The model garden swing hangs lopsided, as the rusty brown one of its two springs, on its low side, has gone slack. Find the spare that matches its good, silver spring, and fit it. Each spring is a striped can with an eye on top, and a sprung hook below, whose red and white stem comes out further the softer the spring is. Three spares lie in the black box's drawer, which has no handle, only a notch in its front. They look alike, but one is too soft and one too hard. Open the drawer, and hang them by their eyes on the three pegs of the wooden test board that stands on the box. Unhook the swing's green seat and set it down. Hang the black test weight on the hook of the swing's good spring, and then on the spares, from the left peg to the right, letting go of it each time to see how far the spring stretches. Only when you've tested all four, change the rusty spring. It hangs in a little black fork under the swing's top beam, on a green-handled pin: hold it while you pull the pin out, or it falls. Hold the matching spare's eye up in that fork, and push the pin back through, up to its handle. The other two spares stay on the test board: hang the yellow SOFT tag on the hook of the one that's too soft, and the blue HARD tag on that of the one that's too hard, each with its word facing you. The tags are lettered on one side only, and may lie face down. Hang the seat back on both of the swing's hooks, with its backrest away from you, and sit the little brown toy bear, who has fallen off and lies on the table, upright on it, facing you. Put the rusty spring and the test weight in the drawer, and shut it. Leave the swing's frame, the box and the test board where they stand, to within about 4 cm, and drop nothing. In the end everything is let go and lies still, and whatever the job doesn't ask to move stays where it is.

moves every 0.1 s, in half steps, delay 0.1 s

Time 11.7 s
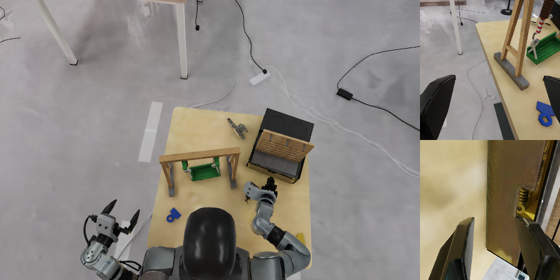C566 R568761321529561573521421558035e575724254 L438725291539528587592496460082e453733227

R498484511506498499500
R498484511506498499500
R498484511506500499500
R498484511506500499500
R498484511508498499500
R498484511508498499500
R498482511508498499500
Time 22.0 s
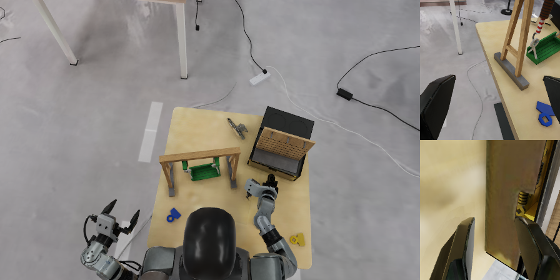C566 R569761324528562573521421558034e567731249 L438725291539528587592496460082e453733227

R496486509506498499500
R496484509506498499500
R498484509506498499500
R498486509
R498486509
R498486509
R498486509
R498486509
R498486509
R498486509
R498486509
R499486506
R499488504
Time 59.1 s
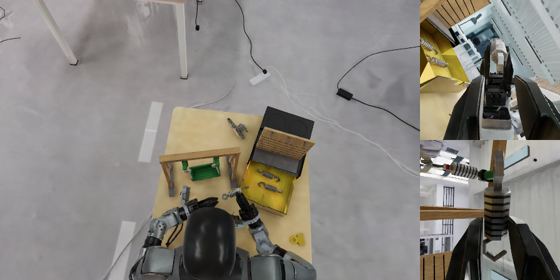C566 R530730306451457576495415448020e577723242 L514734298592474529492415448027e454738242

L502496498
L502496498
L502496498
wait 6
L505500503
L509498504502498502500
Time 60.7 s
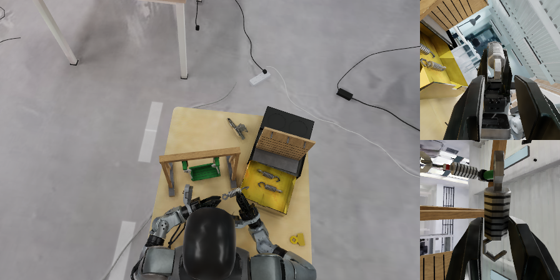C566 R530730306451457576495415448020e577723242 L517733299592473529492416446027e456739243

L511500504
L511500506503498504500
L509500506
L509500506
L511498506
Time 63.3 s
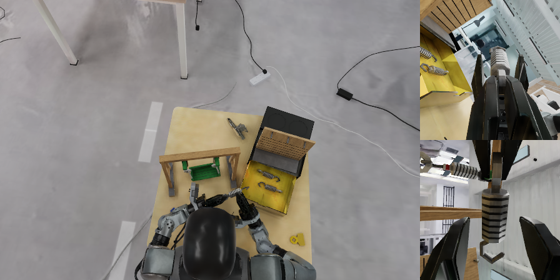C566 R530730306451457576495415448043e577723242 L522732301592475531496416445006e459740245

hold
hold
R498498500501494496500 L498498500522496506496
R496498501501490494500 L498498500541490515496
R494500499500480490500 L500502500575480529496
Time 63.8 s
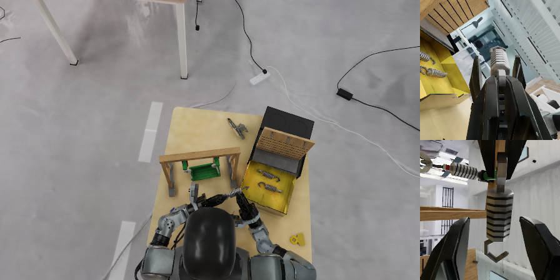C566 R530729306449457574495415447043e578723242 L521731301592474531497420440006e459740245

R492500500499476486500 L500502500595474537496
R494502501498482490500 L502502500575480531496
R496502501499486492500 L502500498581478531496
R498504500499488494500 L502504498594474535496
R500504502499492494500 L502506498612468544496
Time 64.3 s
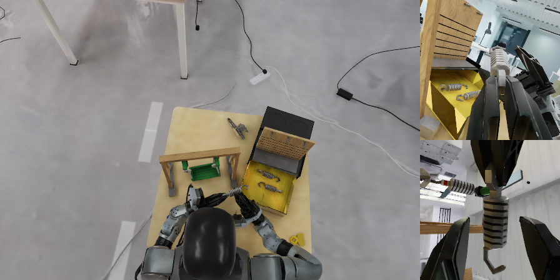C566 R528729306435461565496416445043e581719246 L521730302592475531523469408006e460740243

R502504502 L503506495617468547496
R504502501 L503506493597474539496
R505500503 L503506493577480530496
R505500503498500500460 L501504496542490519496
R504500501498500500460 L502504498518496509496
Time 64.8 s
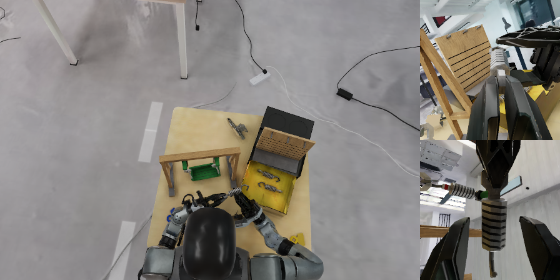C566 R527729306433462563496416445036e581718247 L521730301592478533539543419006e463741243

R505500503498500500472
R502500502500500500481 L498504502
R502500502500502500481 L498504502
R504500501500502500481 L498506502
R504500501 L498506502
R504500501 L498506502
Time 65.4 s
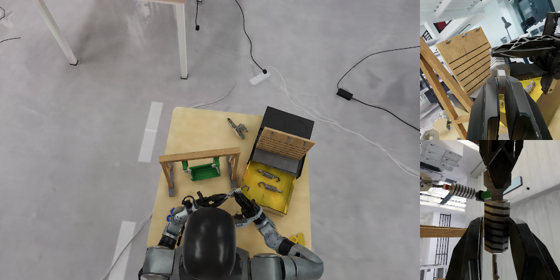C566 R527729306432462563496416446020e581718247 L521730301592478532539548421006e463741243

L498506502
L498506502
L498504502
L498504502
L498502502
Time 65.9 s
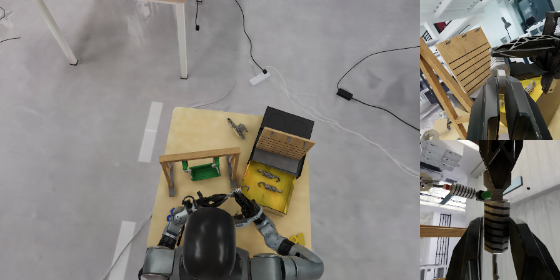C566 R527730306433463564495416446020e581718247 L521730301592478532539549422006e463741244

L498502502
L498502502
hold
L498502502
hold
L498502502
hold
L498502502500498500522
L498502502500498500522
L501502496500502502514
R494502499 L505500493
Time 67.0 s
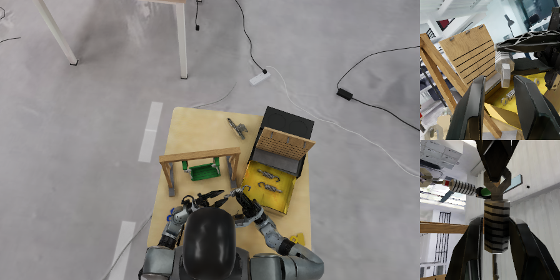C566 R528729306433462564495416445020e582718247 L521730302591478535541548422025e463741243

R496502499 L505498493
L504496491
L504496491
L498498488
L492500487
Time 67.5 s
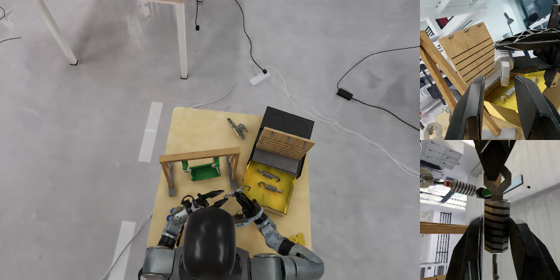C566 R528729306433462564495416446020e582718247 L520731302591479535540548422026e463741243

L487498486504504497500
L487496486504504497500
L490498488
L490498490
L492498489
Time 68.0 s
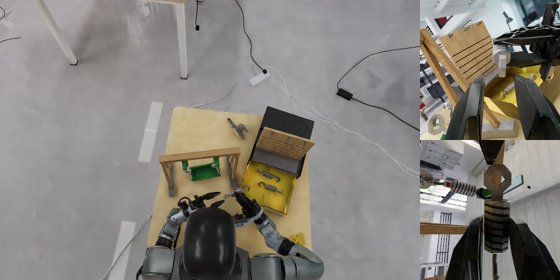C566 R528729306433463564495416446020e582718247 L517732301592480535540548422026e461740242

L492498489
L492500489
L492498489
L492498489
L492498489
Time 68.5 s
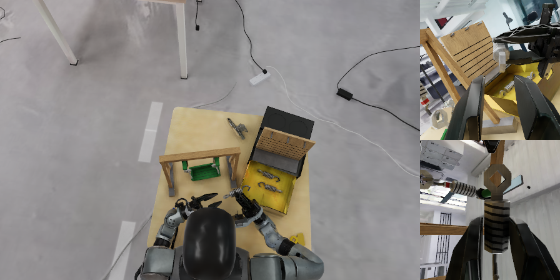C566 R528729306433462564495416446020e581718247 L515732300592480534540549422026e460740241

L492498491
L492500491
L492500491
L492500489
L492500489
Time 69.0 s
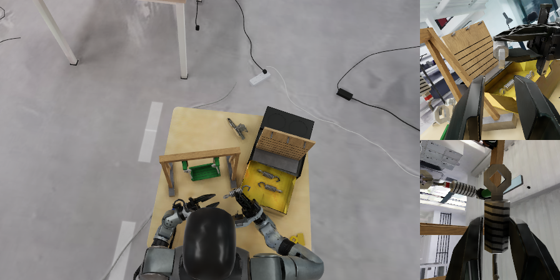C566 R528729306433462564495416446020e581718247 L513733299592479534540549422026e458739241

L497500493
L499498494
L501498494
L503496493
L503496493
L503496493
L503496493
L503496493
L503496493
L503496493
L501496496
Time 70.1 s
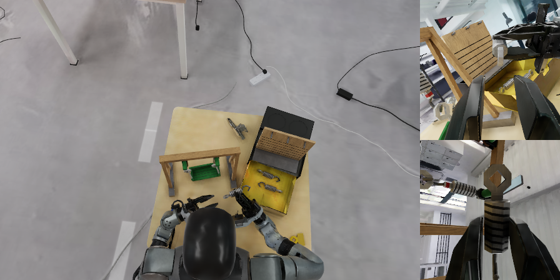C566 R528729306433462564495416446020e581718247 L512733298592480534540548422026e458739240

L502496498
hold
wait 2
R501496508497502505490e498502500
R511486526491508518490e494508501
R524470550483518538490e488516502
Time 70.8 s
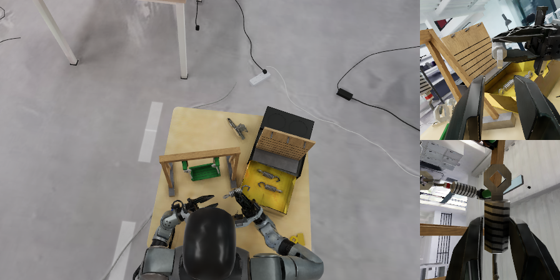C566 R528729307434462565496415447020e581718247 L512733298592479533539549422026e458739240

R539456568476524557490e484522501
R549448574473524572490e480526502
R556444573472520581490e478526500
R559446562475514582490e478524500
R556450548480508579490e479522498
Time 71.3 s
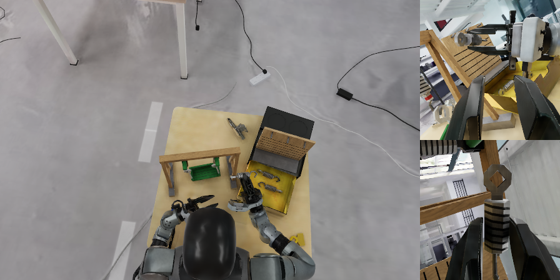C566 R535720321466452581529413461020e577723247 L512733298592479533539549422026e458739240

R547458534488504565490e484516499
R534470520494502546490e490510500
R518482509498500523490e496504499
R507490503500500510490
R504492499
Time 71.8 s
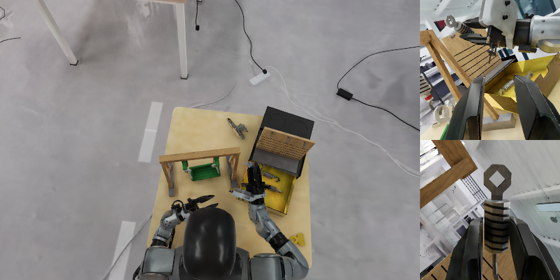C566 R542714327487450586558426466020e574726247 L512733298592479533539549422026e458739240

R502494500
R502494500
R502496500
R502496500
R502496500
R502496500
R502496500
R502496500
R502496500
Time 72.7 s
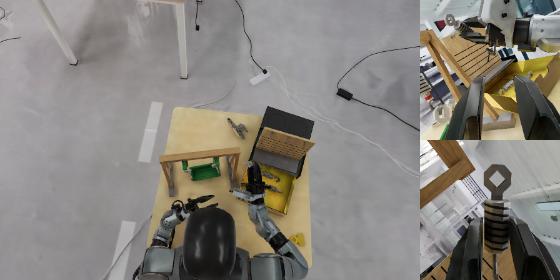C566 R542713327487450586559427466020e574727247 L512733298592479533539549422026e458739240

hold
hold
hold
R503502504498500502490e498500500
R511502514496502513490e493504507
R522506530493502528490e487510515
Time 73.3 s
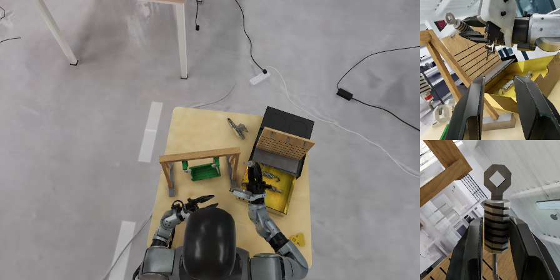C566 R543713327489450586560428466020e573727247 L512733298592479533539549422026e458739240

R535508544490504543490e480514522
R542512551488504553490e473516528
R547514554488504563490e469516532
R547516556491504569490e466514535
R546516552493504572490e466512537
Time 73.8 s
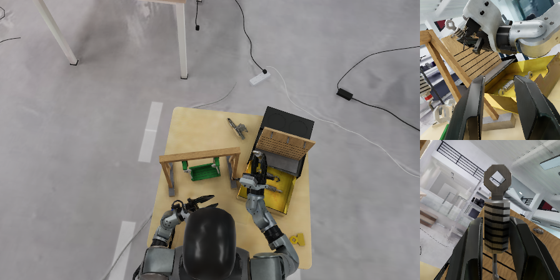C566 R550714337510456589582453468020e568730252 L512733298592479533539549422026e458739240

R541520547495504568490e467508533
R534520538495502562490e471506528
R526516530497502549490e478504523
R516510519500500533490e487502515
R506504509501500516490e494500509
